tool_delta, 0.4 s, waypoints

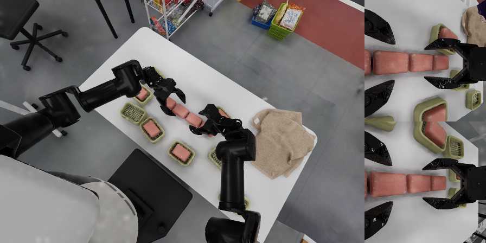R 57 810 252, -57 72 40, 58 0 82, 78. L -14 809 305, 56 72 -40, -58 1 -81, 79. Camera 839, -1 96 29, 100 1 0

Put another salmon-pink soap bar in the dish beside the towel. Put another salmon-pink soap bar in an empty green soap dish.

R498501503500500500460 L497501503500500500460
